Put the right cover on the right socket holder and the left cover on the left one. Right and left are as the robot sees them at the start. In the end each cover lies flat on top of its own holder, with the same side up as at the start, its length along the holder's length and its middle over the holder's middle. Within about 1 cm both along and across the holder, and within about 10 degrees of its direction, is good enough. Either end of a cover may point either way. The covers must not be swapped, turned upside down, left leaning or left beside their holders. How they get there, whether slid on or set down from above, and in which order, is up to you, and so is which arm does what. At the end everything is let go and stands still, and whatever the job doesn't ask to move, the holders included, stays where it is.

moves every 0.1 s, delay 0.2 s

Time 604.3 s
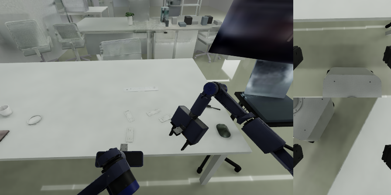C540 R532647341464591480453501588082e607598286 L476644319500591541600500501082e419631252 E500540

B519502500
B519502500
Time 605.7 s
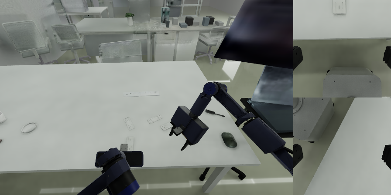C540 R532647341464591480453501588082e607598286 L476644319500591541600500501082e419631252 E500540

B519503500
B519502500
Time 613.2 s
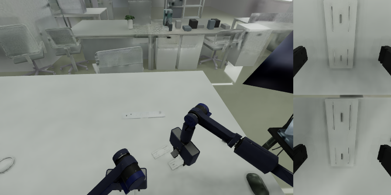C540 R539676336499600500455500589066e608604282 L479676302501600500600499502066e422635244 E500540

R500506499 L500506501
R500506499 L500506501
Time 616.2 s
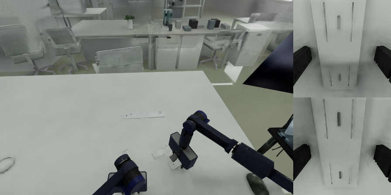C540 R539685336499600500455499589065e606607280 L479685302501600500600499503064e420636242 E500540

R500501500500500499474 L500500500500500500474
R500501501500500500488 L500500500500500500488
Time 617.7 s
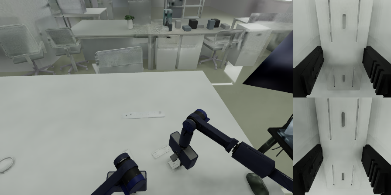C540 R539682336500600500454500589038e606606281 L478681303500600501600500503038e421635243 E500540

R492498505 L499498513500495500490
R494498504 L499498509500497500490
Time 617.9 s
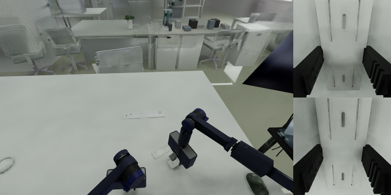C540 R537682336500600499454501589038e604605282 L478680306500600501600500508038e422634245 E500540

R494499504 L499498510500497500490
R493500505500499500490 L499499513500495500490
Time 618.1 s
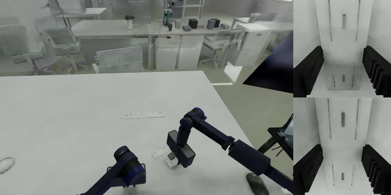C540 R536681337500600499454501589038e603605282 L477680308500600501600500510038e422634247 E500540

R492499506 L499499514500495500490
R491499506 L498500513500495500490
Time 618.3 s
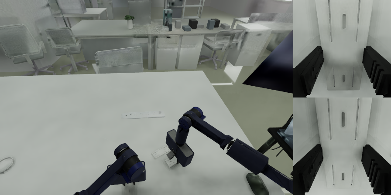C540 R534681339500600499454501589038e600604283 L477680311499600500599500514038e423632249 E500540

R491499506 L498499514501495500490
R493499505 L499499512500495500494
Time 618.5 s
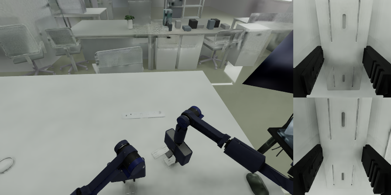C540 R532681340500600499454501589038e598603283 L477680314500600501598500518029e423631250 E500540

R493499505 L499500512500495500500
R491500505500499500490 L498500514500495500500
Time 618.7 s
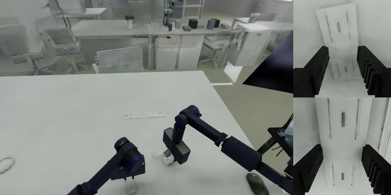C540 R531681341500600499454501589038e596602284 L476679317499600501598500522026e424630252 E500540

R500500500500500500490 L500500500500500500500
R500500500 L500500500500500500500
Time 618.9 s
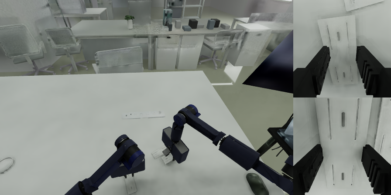C540 R529681342500600499453500588038e594601284 L476679319500600501597500525026e424630253 E500540

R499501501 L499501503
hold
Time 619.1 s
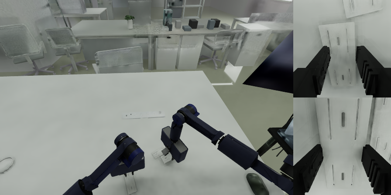C540 R530681342500600499454500589038e594601284 L476680319500600500597500524026e424630253 E500540

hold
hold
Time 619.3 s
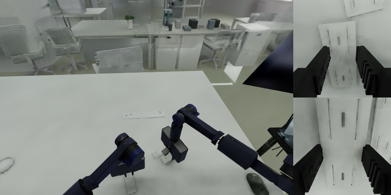C540 R529681342500600499454501589038e594601284 L476680319499600500597500525026e424629253 E500540

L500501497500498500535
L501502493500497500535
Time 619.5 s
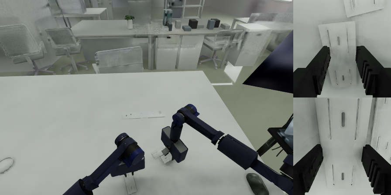C540 R529681342500600499454501589038e594601284 L476680319499600500597500525026e424629253 E500540

L501502493500496500522
L501501493500496500506
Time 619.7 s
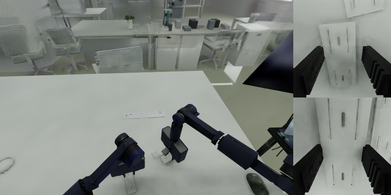C540 R529681342500600499454501589038e594601284 L476680318500600501596500527055e424630252 E500540

L501501494
L501501495500498500500
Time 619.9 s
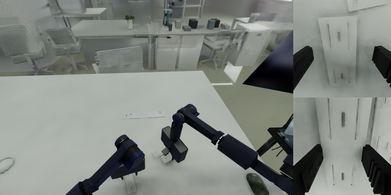C540 R529681342500600499454501589038e594601284 L477680317500600501595500530060e424631251 E500540

L501501495500497500500
L501501496
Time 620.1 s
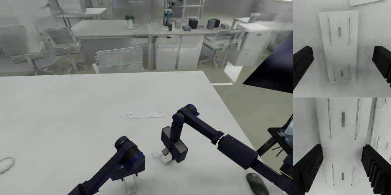C540 R529681342500600499454501589038e594601284 L477680316500600501595500531060e425631250 E500540

L500502498
L500504499
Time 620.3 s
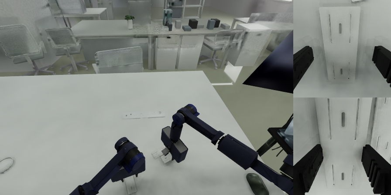C540 R529681342500600499454501589038e594601284 L477680315500600501594500533060e425631249 E500540

L500504499
L500503499
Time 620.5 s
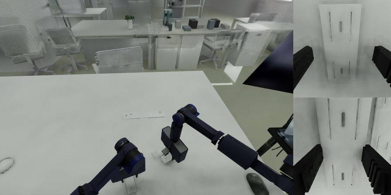C540 R529681342500600499454501589038e594601284 L477681315500600501594500533060e425632249 E500540

L500503499
L500503498
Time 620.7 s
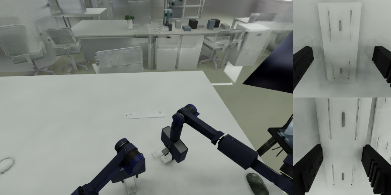C540 R529681342500600499454501589038e594601284 L477681315500600501594499533060e425632249 E500540

L500503499500499500500
L500502499
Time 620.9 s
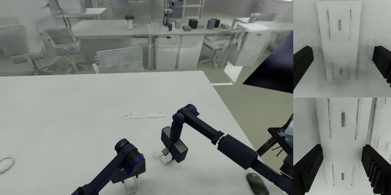C540 R529681342500600499454501589038e594601284 L477681314500600501594499533060e425632249 E500540

L500502499e496500502
L500503499e495500503
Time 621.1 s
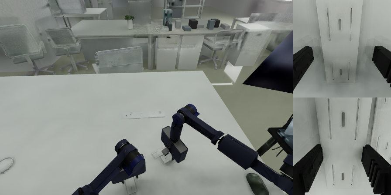C540 R529681342500600499454501589038e594601284 L477682314500600501594499534060e424632248 E500540

L499503500
L500503500
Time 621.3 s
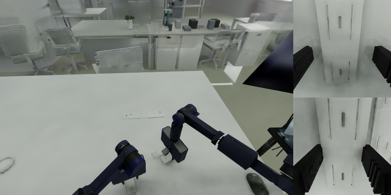C540 R529681342500600499454501589038e594601284 L477683314500600501594500534060e424632248 E500540

L500502499
L500502499
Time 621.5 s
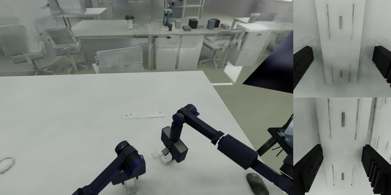C540 R529681342500600499454501589038e594601284 L478683314500600501594499534060e424632249 E500540

L500502499
hold
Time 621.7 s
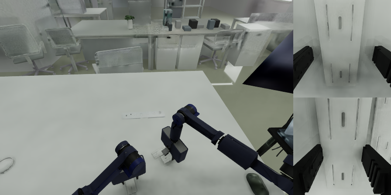C540 R529681342500600499454501589038e594601284 L478683314500600501594499534060e423632248 E500540

hold
hold
hold
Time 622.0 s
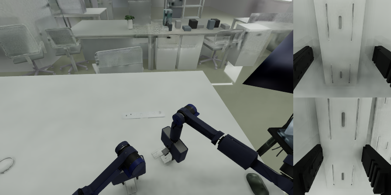C540 R529681342500600499454501589038e594601284 L478683314500600501594499534060e423632248 E500540

L500502500
L500504500
L500504500
L500504500
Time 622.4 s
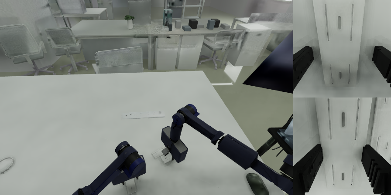C540 R529681342500600499454501589038e594601284 L478684314501600501594499534060e423632248 E500540

L500502500500499500464
L500501500500499500464
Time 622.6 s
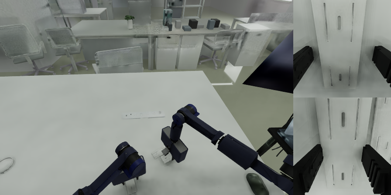C540 R529681342500600499454501589038e594601284 L478685314501600501594499534060e423632248 E500540

L500501499500500500477
L500500500500500500488
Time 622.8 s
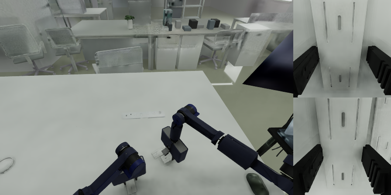C540 R529681342500600499454501589038e594601284 L478685314501600501594499534038e423633248 E500540

L500500500499500500488
L500501500500500500488
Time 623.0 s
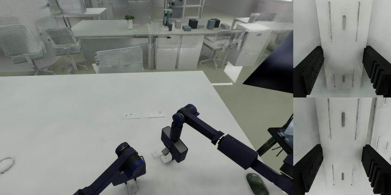C540 R529681342500600499454501589038e594601284 L478685314501600501594499534038e423633248 E500540

L500497500
L500492500
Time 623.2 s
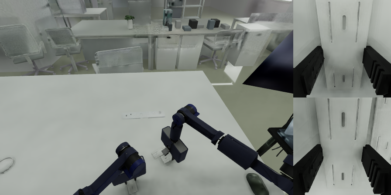C540 R529681342500600499454501589038e594601284 L478685314501600501594499534038e423632248 E500540

L500489500
L500488500
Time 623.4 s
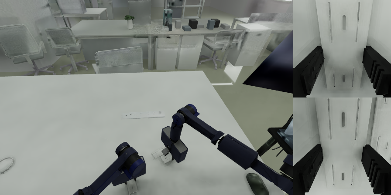C540 R529681342500600499454501589038e594601284 L477684313500600501594500534038e423632248 E500540

L500493500
hold
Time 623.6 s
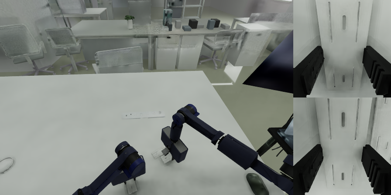C540 R529681342500600499454501589038e594601284 L477682313500600501594500534038e423632248 E500540

hold
hold
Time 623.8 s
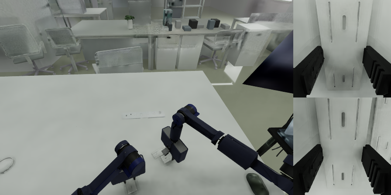C540 R529681342500600499454501589038e594601284 L477681313500600501594500534038e423632249 E500540

R497500502 L500499506
R494500504500499500490 L499498512499499500490
R493500505 L498497514500498500490
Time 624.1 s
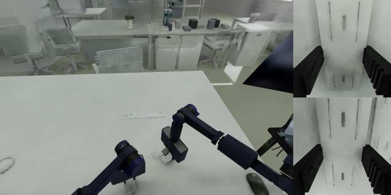C540 R529681342500600499454501589038e593601285 L477681315499600501594500535038e424631250 E500540

R493500505 L498497514500498500490
R493500504 L498497513500498500490
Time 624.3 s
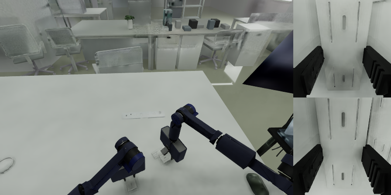C540 R528681343500600499453501588038e591600285 L476680317499600501593500536038e424630252 E500540

R495500502 L499497509
R495500503 L499499509500499500490
